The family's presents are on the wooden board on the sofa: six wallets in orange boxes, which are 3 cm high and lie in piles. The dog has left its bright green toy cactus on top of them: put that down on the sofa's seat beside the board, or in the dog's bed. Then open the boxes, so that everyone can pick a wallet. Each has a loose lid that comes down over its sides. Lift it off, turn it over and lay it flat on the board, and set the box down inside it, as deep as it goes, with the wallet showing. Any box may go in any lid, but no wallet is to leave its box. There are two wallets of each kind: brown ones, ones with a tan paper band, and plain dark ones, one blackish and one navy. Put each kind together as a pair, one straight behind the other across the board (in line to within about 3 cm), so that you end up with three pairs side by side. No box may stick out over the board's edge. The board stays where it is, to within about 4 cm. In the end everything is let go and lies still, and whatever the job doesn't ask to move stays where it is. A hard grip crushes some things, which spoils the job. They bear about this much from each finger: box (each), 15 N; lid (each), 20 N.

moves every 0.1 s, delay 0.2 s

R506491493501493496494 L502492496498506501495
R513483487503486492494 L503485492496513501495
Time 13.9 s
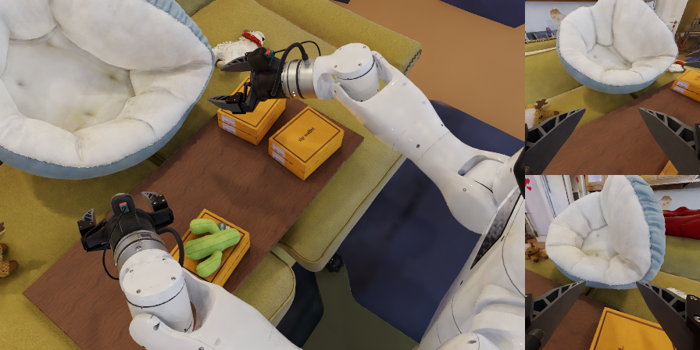C557 R476707441410535526526497596088e597686365 L437704367461548579591508540087e533687274

R516475489505484492491 L500480488494514502491
R516477487505484492493 L500481488493514503493
R516478487505484491490 L502481489494514503490
R516478487505484491493 L502482489494514503492
R514478489506486492491 L502483489493512503490
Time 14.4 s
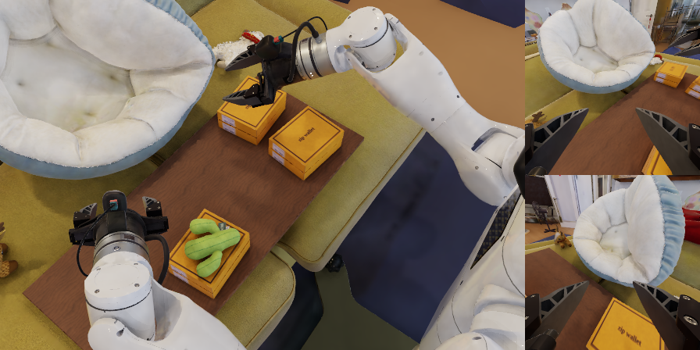C557 R485697432413549500494489599071e604681379 L440695362483556581598513512072e518683265

R513481489506488492494 L501484489493511503494
R512485490505489493492 L502486491494510503492e471480477
R512486491505490493494 L502488491494508503494e473479475
R512487491505491493491 L503492489493508503491
R512486491505491493494 L505490490493508503494
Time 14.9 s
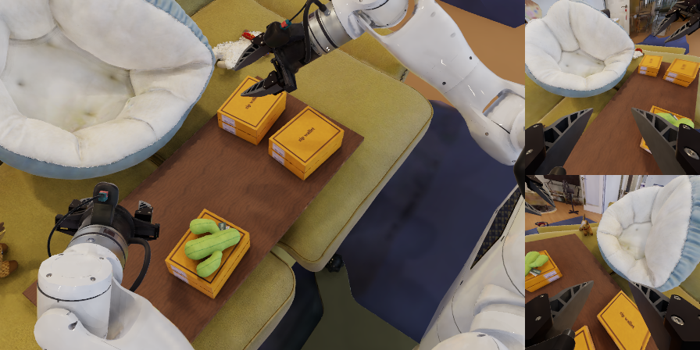C557 R492689426421560488473484595059e609672391 L442688357494563577598517494060e505675258

R514486490506491492491e514472526 L505489490493507503490e479477482
R515486490507492492493e516468527 L505488489492507504493e478474479
R517488489508493490488 L506490486490506505489
R517489487507494489491 L509488487490505505491
R516488489507495488489 L510489487489505505488e481470486
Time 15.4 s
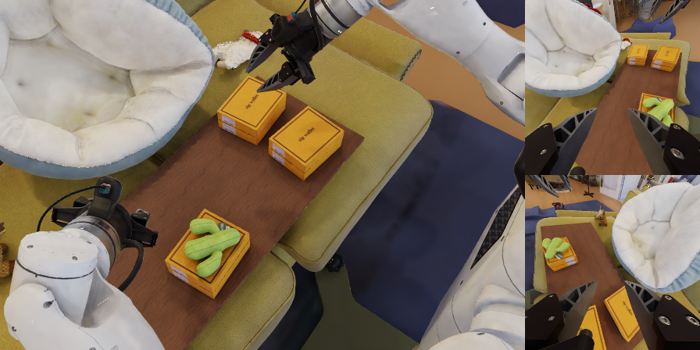C557 R500683420433573483457480588043e613660402 L446683352501573568596520478044e494663250

R516489490508495488493e504462521 L510490487487504505492e479465486
R514489491508495488490e503459521 L509492485486504505490
R516491493508496487492 L511491487486505504493
R515491493507496488489 L510491487486504504489e480449491
R514491493506496488493 L510491485485504504492
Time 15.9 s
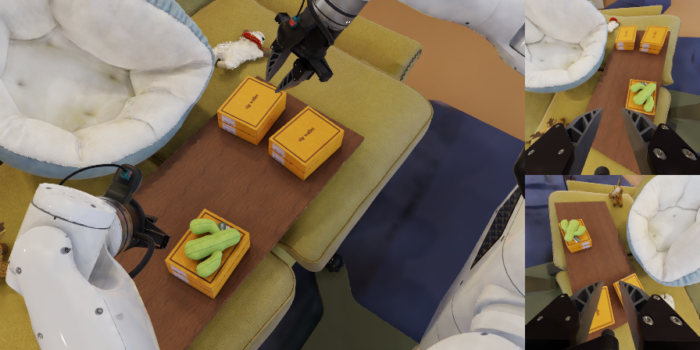C557 R509678414455589489444482581024e613641412 L454678345501588548592518465025e485645245

R516491493506497487488 L510491483485503504487
R517491494506497487491 L511490484486503504491
R517492494505500490486 L511492484488500503486
R515493495503503493489 L509493486492498502489
R510496496501501496500 L505496491496499501500
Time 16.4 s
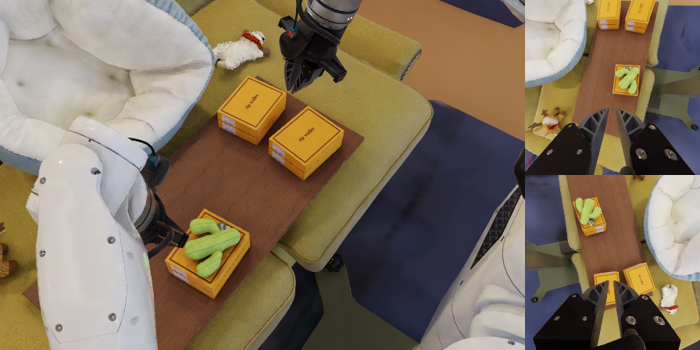C557 R517675409475597495438488578001e612623416 L461675337499597526590512458001e479625243

R505497499501502498500 L502498495498497500500
R504498498500504499500 L503499496499495499500e501487496
R504499497499506499500 L504499496499494499500e504469492
R505499499500508499500e511431489 L501499494498493500500
R509497503501513498500e509424483 L497497490498489501500e515433495
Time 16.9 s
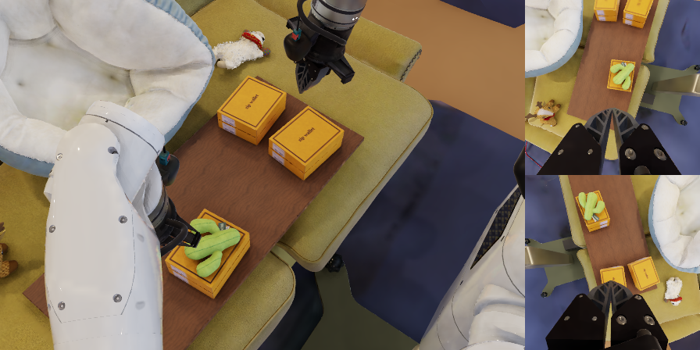C557 R519675406477597494440491579000e612611415 L464675336501597524592509462000e480612242

R511496505501517498500e506431479 L496495490498487501500
R512495508501521498500e504439476 L497495491498484500500
R511495507500522498500e501450477 L499497492498482499500
R509497504499521498500 L499498491498481499500e518460508
R507498502499519499500 L500498492499481499500e516469507
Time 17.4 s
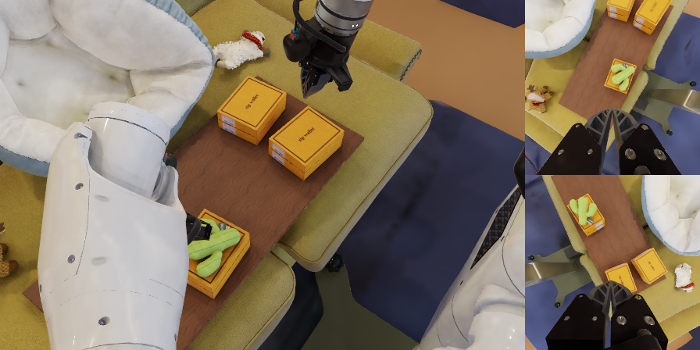C557 R522674405478598497464495593000e614586409 L466674333498598522599504487000e486588242

R506499500498518499500 L499498494499482499500
R506499500498518499500 L500499495499482498500
R504500501499510499500 L501500497500490499500e507489504
R502500500e498492494 L499500498e504493502
Re498493495
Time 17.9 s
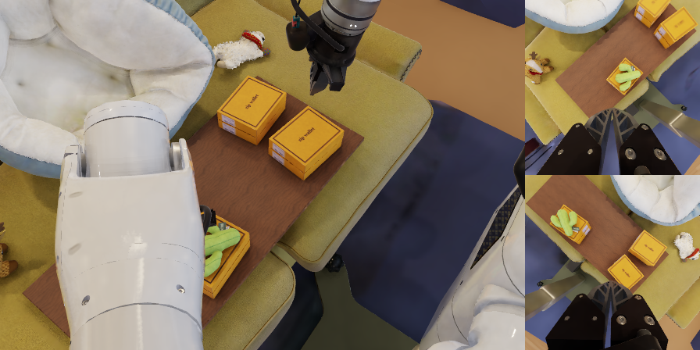C557 R524674405479598500493499600000e614576403 L466673331495598521598501517000e492577244

hold
hold
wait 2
L503500504498503501514
L507500509497507501507
L512501515495512502508
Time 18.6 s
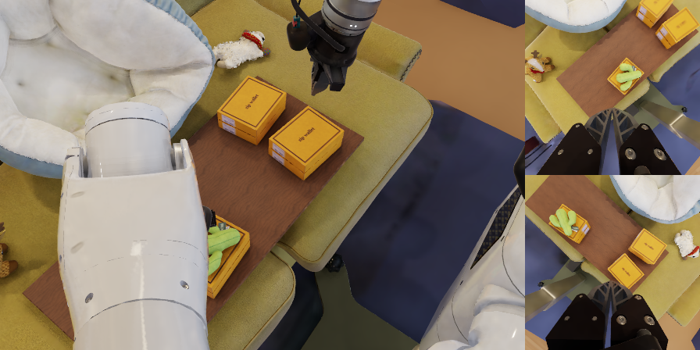C557 R524674405479598500493499600000e613574402 L467673331495598520599502516004e493574247

L515502519494514503500e510479539
L517503522493516503511e514476545
L512503518492516505508
L514506520493516504512
L517508522493516504509e515490543
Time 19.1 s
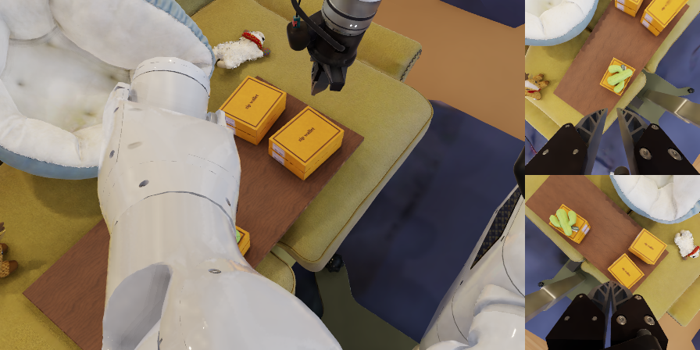C557 R524674405479598500493499600000e613574402 L475675342493599509599508486021e497568266

L516510522493516504513e519490546
L512511518492516504509
L512515517493516504513
L514517518493517503509e518501540
L514520516493517503512e520503540
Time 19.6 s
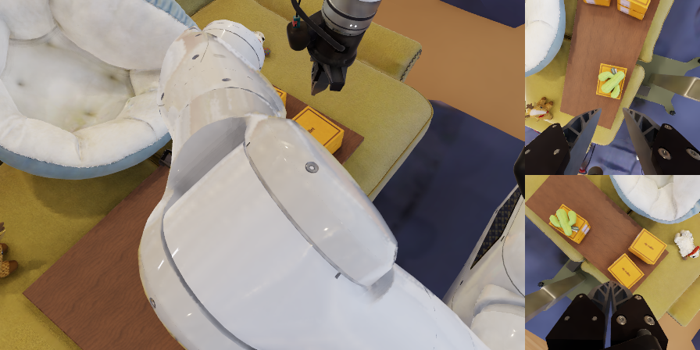C557 R524674405479598500493499600000e613574402 L482681352488599499589510456041e504566286

L508521513492516505509
L508524510492516504509
L508526510493516503505
L508527508493516503500
L506527506493516503500
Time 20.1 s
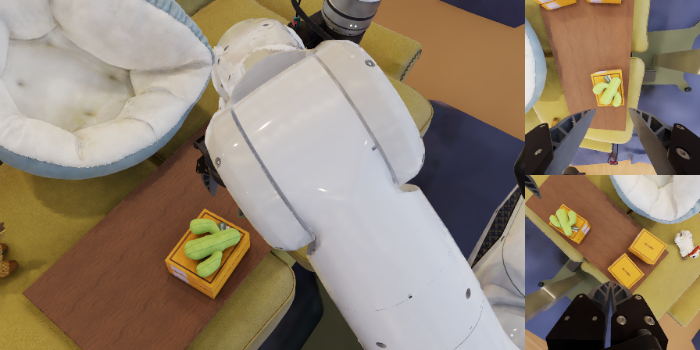C557 R524674405479598500493499600000e613574402 L486691358481598492573509432055e510569301

L504517503496509501500
L502515501496507501500
L500516502496509502500
L503518501496509502500e496515510
L501511501497505501500e492512504
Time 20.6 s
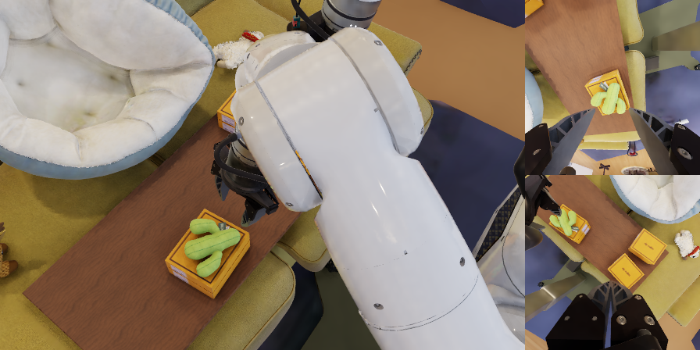C557 R524674405479598500493499600000e613574402 L488700360475596488557505418055e512575310

L504509501498504500500
L501508502498505501500
L502509501498505501500
L500509500498504501500e493509502
L500508500498504500500e491510501
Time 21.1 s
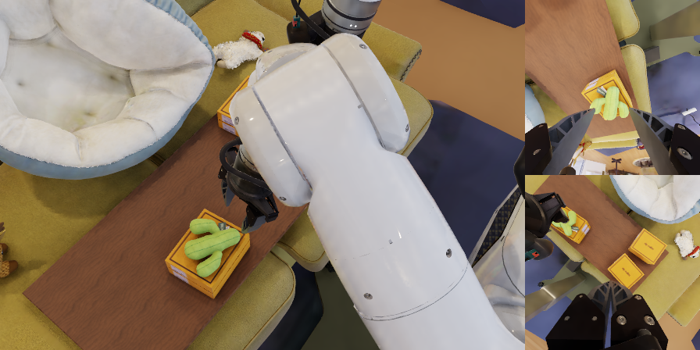C557 R524674405479598500493499600000e613574402 L488705360471595486549502413055e511580313

L503509501499504499500
L502507502499503500500
L502504500
hold
hold
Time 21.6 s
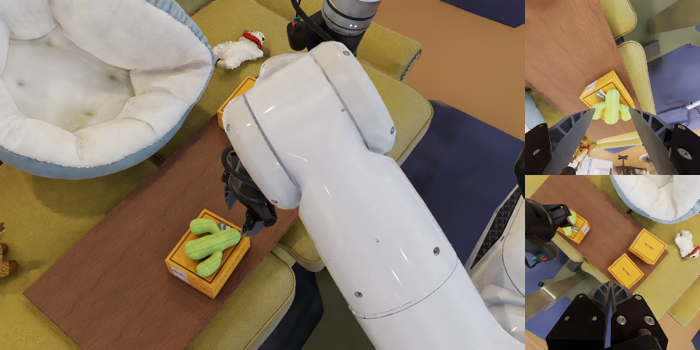C557 R524674405479598500493499600000e613574402 L488708360469594485543500410055e509583314

hold
L499509501503500495500
L498518501505500490500
L496523497505499489500
L496524498504499490500
L497520498502499494500
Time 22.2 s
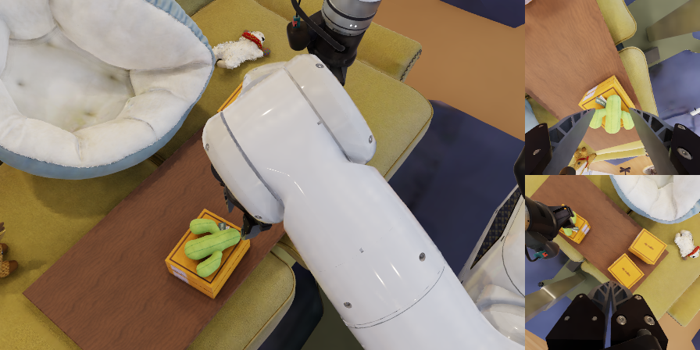C557 R524674405479598500493499600000e613574402 L488715361481598491542500409055e504586311

L496516498e489515498
L499510499500500500485e492510498
L501505500500500500485
L501502501500500499462
L500500501500499500469
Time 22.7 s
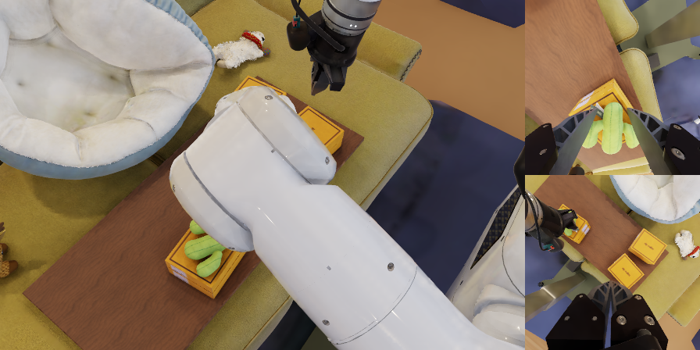C557 R524674405479598500493499600000e613574402 L487721360484598492543500410041e499591310

L500500501501499500483
L501500501501500500490
L501500500500500499490
L500499501500500500490
hold
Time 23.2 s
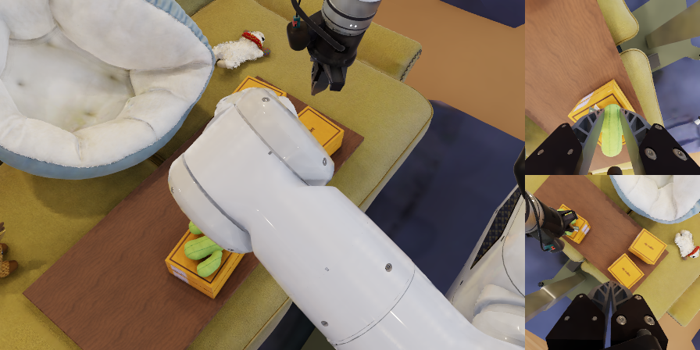C557 R524674405479598500493499600000e613574402 L487721360484598492543500410020e499591309

hold
hold
hold
L500494500
L500488500
L500478500
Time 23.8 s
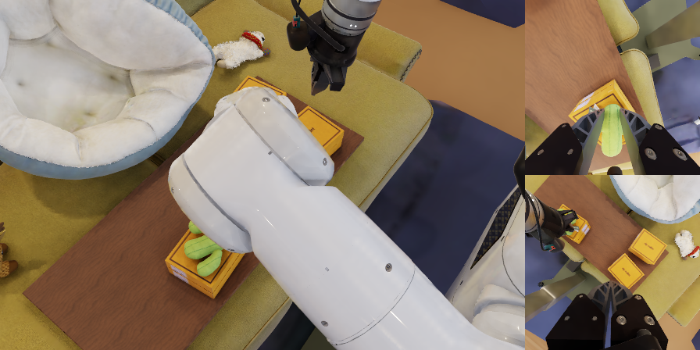C557 R524674405479598500493499600000e613574402 L487721360484598492543500410020e499590309

L500471500
L499480501
L499493501
hold
hold
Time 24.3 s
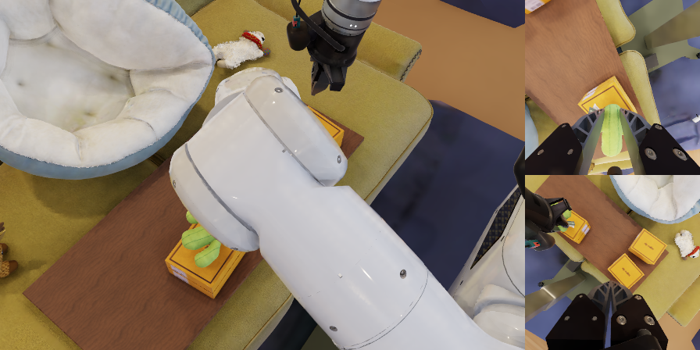C557 R524674405479598500493499600000e613574402 L487712360484598493543500410020e500584306

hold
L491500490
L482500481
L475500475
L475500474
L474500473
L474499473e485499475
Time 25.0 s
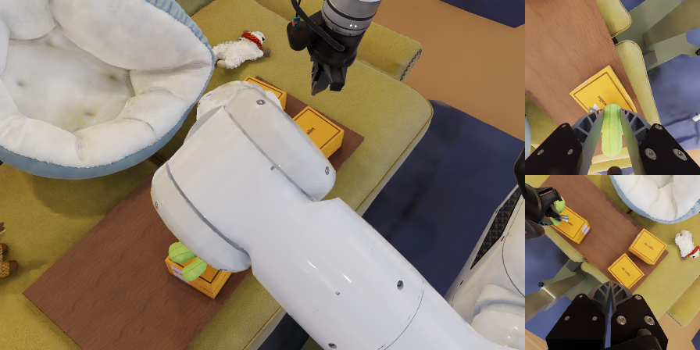C557 R524674405479598500493499600000e613574402 L478712350484598493543500409011e495583299

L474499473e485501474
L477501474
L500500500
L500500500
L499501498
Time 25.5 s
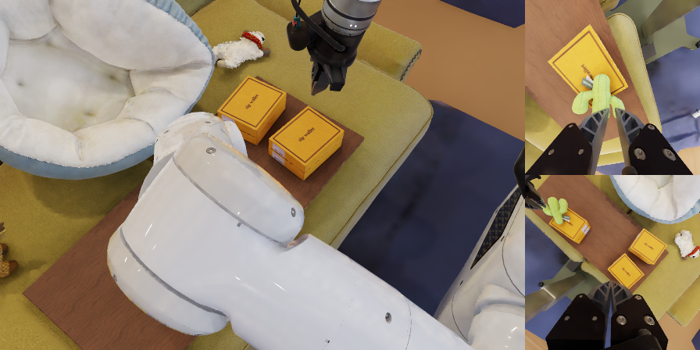C557 R524674405479598500493499600000e613574402 L469712341484598492544500410010e491582291

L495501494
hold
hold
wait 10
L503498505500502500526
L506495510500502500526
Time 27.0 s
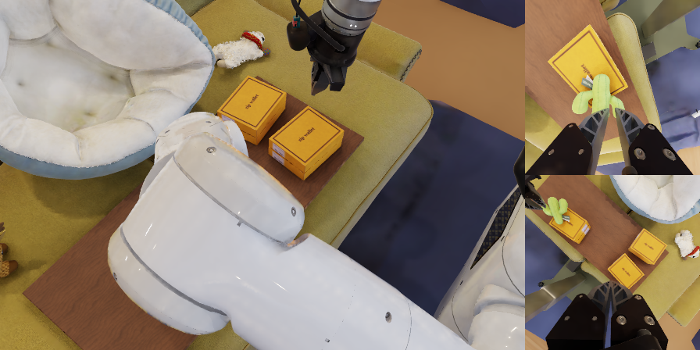C557 R524674405479598500493499600000e613574402 L469712341484598492543500410010e491582291

L511497517500502499534
L514500521500502499522
L512509516500502500511
L508515510
L503519503
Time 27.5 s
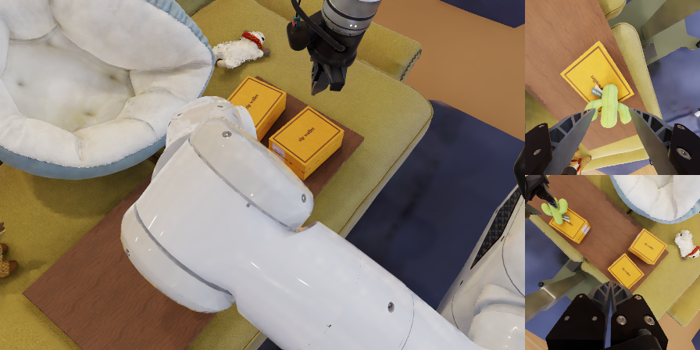C557 R524674405479598500493499600000e613574402 L473712348484598493539500408055e492584295

L500520500e492516502
L499519497e491516500
L501518498
L500511500500500499484
L500506499500500499484
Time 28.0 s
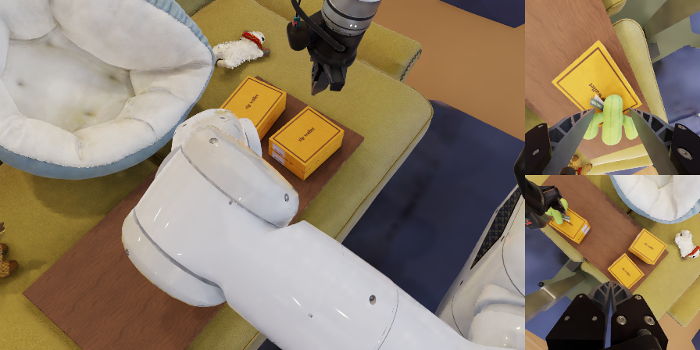C557 R524674405479598500493499600000e613574402 L473721349484598493539500408055e491589298

L500502499500500500462
L501501499500500500469
L501501499500500500483
L501501499500500500488
L500501499500500500488
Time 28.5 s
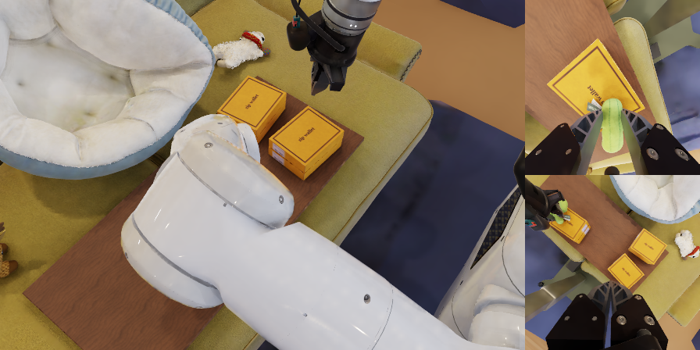C557 R524674405479598500493499600000e613574402 L473722349484598494539500408022e490591298

L500500499500500500488
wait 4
L500494500
L500488500
L500478501
L501470502
L500479503
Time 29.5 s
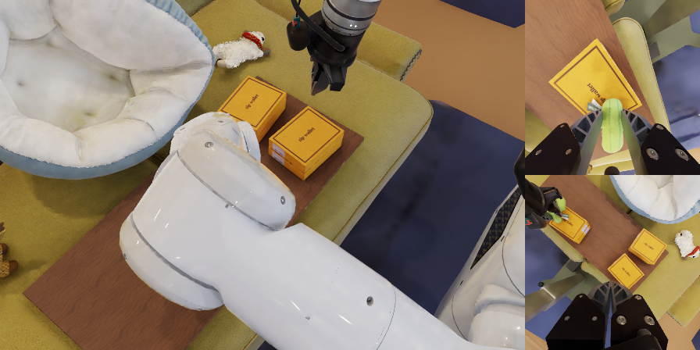C557 R524674405479598500493499600000e613574402 L473718348484598493539500408022e491589297

L500492502
L502500500
hold
hold
hold
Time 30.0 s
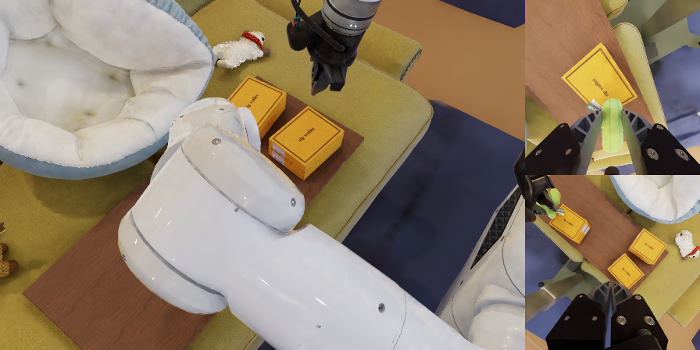C557 R524674405479598500493499600000e613574402 L473713348483598493539500408022e491585294

L493500492
L484500483
L477499475
L477499474
L477500474
L476500475e490502477
L476500475e490503476
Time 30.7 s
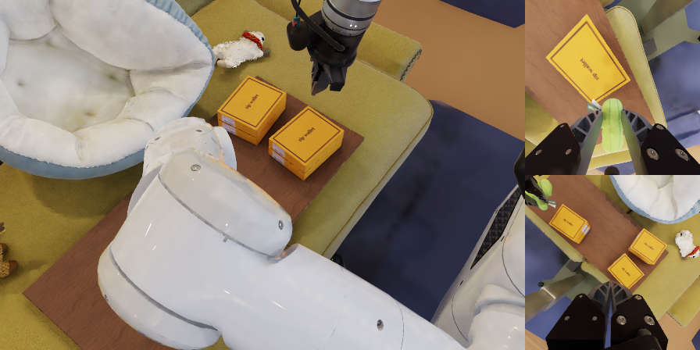C557 R524674405479598500493499600000e613574402 L463713338484599494538500408022e488584287

L478500475
L478500474
L477500474
L477500474
L476499474
